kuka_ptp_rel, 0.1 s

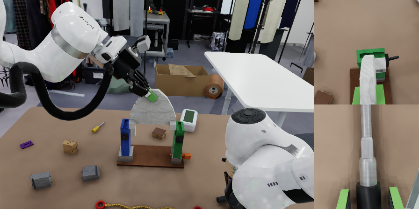R joints 12 -22 21 -164 -7 141 112, 308 -268 20, 8 -21 -97, -96 -29 -1, 44. L joints -36 1 10 -112 -52 123 93, 514 9 269, -1 -72 -69, -100 1 1, 15. Camera -115 16 593, 87 -3 -49, -1 -100 6

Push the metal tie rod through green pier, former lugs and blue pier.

R: PTP_REL {A1 -0.09, A2 0.16, A3 -0.03, A4 0.10, A5 -0.01, A6 -0.02, A7 -0.09}
R: GRIP(4.1)
L: PTP_REL {A1 -0.10, A2 0.28, A3 -0.08, A4 0.41, A5 0.74, A6 -0.13, A7 -0.89}
L: GRIP(0.0)
